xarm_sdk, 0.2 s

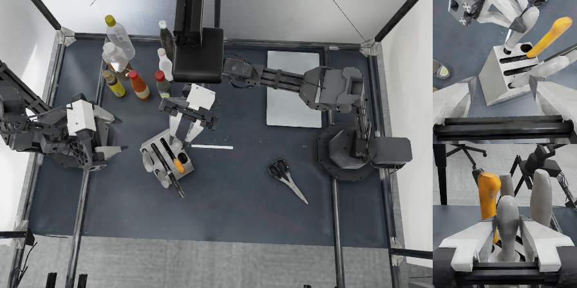R -68 82 293, -88 32 -34, 21 92 34, 26. L -72 214 356, 25 -67 -69, -95 -31 -5, 61. Camera -267 -27 1037, 26 1 -96, 5 -100 0
right.set_servo_cartesian([-67.7, 82.4, 293.4, 135.6, -61.2, -152.0])
right.set_gripper_position(353)
left.set_servo_cartesian([-71.9, 214.1, 356.4, -176.2, -46.0, -74.6])
left.set_gripper_position(834)

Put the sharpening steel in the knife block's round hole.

right.set_servo_cartesian([-65.2, 86.2, 278.7, 137.3, -62.0, -153.4])
right.set_gripper_position(0)
left.set_servo_cartesian([-71.9, 214.1, 356.4, -176.3, -46.1, -74.6])
left.set_gripper_position(847)
